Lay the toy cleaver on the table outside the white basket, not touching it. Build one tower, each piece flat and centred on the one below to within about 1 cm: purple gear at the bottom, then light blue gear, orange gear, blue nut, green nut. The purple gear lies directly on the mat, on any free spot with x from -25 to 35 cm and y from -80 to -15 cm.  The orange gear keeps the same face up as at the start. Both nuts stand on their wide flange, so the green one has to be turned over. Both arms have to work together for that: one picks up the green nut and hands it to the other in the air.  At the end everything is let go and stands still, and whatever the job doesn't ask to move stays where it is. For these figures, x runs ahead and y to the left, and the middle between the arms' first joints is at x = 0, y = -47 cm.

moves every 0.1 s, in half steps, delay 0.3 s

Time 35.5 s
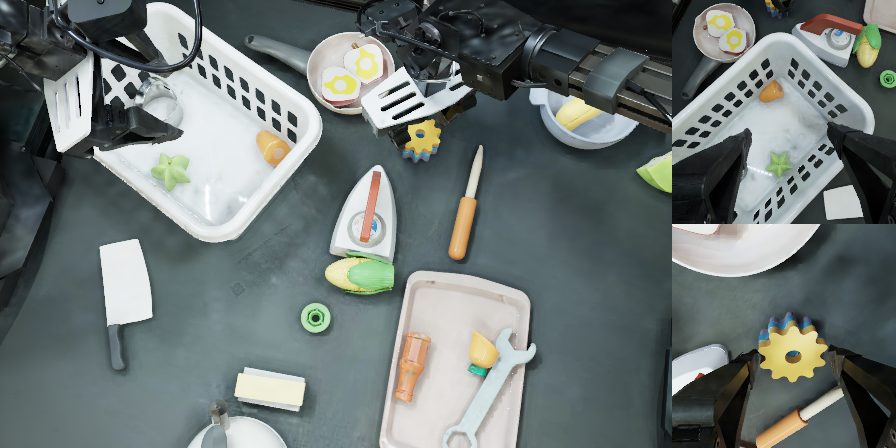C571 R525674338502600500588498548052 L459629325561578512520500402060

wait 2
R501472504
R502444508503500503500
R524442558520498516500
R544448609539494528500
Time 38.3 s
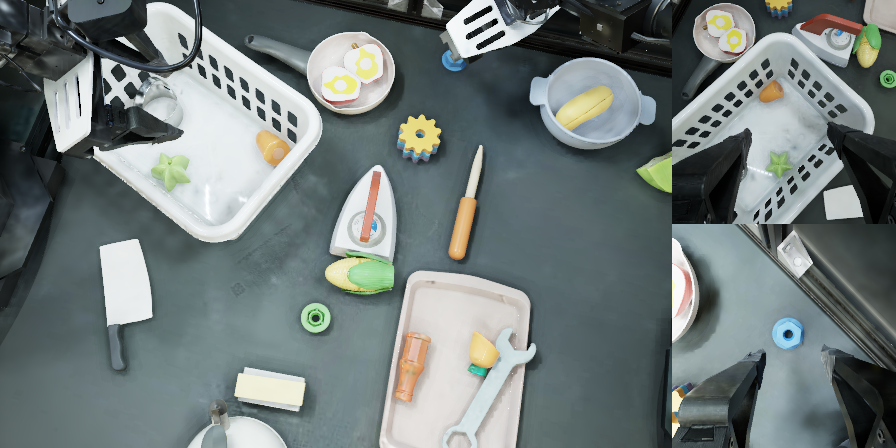C571 R540665368478591535585500553041 L459629325561578512520500402060

R495562505
R495548503
R496530501
R498518500
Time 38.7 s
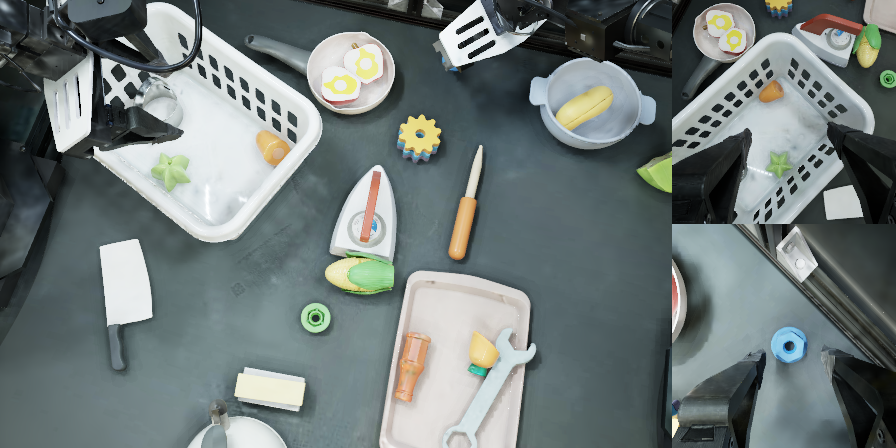C571 R539673370478591536585500553041 L459629325561578512520500402060

R498512499
R498512499
R498510499
R498510499
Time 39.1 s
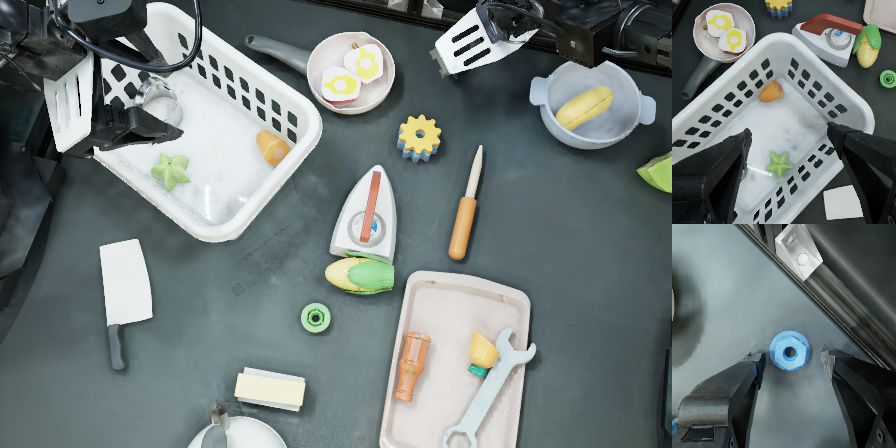C571 R539676370478591536585500553041 L459629325561578512520500402060

R498508500
R498504500
hold
hold
hold
